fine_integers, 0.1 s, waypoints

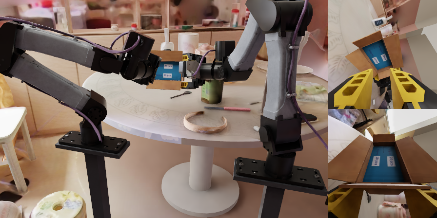R 323 67 165, 26 95 -15, 31 7 95, 73. L 223 136 200, 97 -5 -22, 19 -30 93, 29. Camera -597 -137 430, 88 26 -41, 28 -96 0
32340,6721,16522,-6427,-22866,-20316,7251,22307,13634,19967,16263,11384,12535,2917

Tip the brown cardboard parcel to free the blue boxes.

34652,6759,21003,-3276,-23736,-23582,3441,25547,12091,21274,13574,11884,12603,2844
